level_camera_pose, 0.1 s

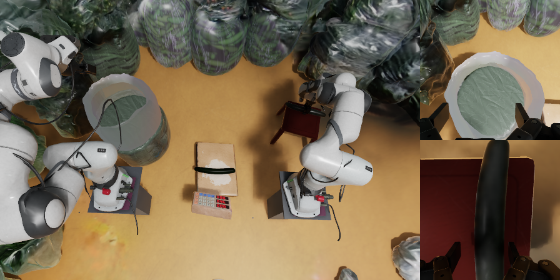R 710 1393 909, -1 100 -2, 30 3 95, 67. L -516 757 667, 3 87 50, 100 -2 -2, 88. Camera 1665, 1 90 43, 100 -2 0
R678848477499600498530503595067 L371689417503587550600498498088

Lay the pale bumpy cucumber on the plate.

R679852478500600500531500595067
